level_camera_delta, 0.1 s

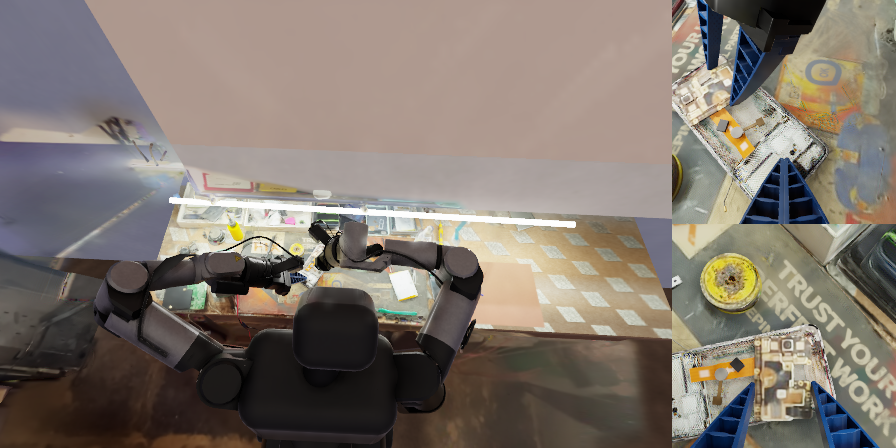R -37 1096 474, -31 90 30, 68 0 73, 45. L -110 1099 404, 72 67 17, 22 1 -98, 0. Camera 1116, 0 88 48, 100 0 0

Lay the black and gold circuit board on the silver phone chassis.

R500503499499500500489 L499502499499500500500
